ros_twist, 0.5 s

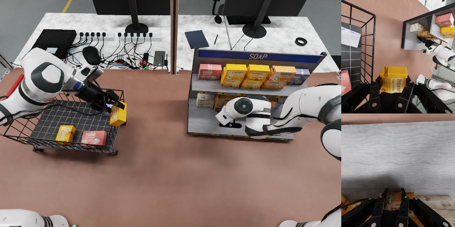R 619 -293 60, 48 -3 -88, 6 100 0, 35. L 447 242 323, -7 -65 -75, 3 -76 65, 58. Camera -6 10 1011, 54 1 -84, 2 -100 0

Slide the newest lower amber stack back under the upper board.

right_twist: {linear: {x: -0.027, y: 0.002, z: 0.008}, angular: {x: 0.00, y: 0.00, z: 0.00}}
right_gripper: {position: 0.035}
left_twist: {linear: {x: -0.004, y: -0.122, z: 0.003}, angular: {x: -0.23, y: -0.02, z: 0.02}}
left_gripper: {position: 0.017}
